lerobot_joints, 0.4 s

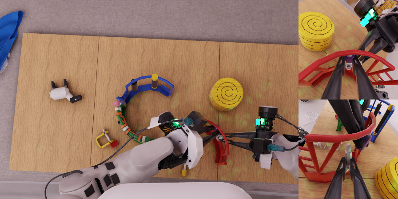R joints -33 -50 71 28 4 28 -57, 220 -150 88, 16 96 -24, 97 -12 19, 8. L joints -36 4 -69 16 -50 5 17, 236 -125 112, 34 -83 -44, -79 -51 35, 12. Camera 141 26 1058, 18 0 -98, -3 -100 0
{"right_j1.pos": -33.2, "right_j2.pos": -50.0, "right_j3.pos": 70.7, "right_j4.pos": 28.3, "right_j5.pos": 4.3, "right_j6.pos": 28.4, "right_j7.pos": -57.4, "right_grip.pos": 18, "left_j1.pos": -36.4, "left_j2.pos": 3.9, "left_j3.pos": -69.1, "left_j4.pos": 16.4, "left_j5.pos": -50.1, "left_j6.pos": 5.1, "left_j7.pos": 17.0, "left_grip.pos": 30}

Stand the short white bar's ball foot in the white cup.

{"right_j1.pos": -36.6, "right_j2.pos": -49.8, "right_j3.pos": 77.0, "right_j4.pos": 27.7, "right_j5.pos": 8.5, "right_j6.pos": 25.8, "right_j7.pos": -56.4, "right_grip.pos": 0, "left_j1.pos": -36.4, "left_j2.pos": 3.9, "left_j3.pos": -69.1, "left_j4.pos": 16.4, "left_j5.pos": -50.1, "left_j6.pos": 5.1, "left_j7.pos": 17.0, "left_grip.pos": 0}
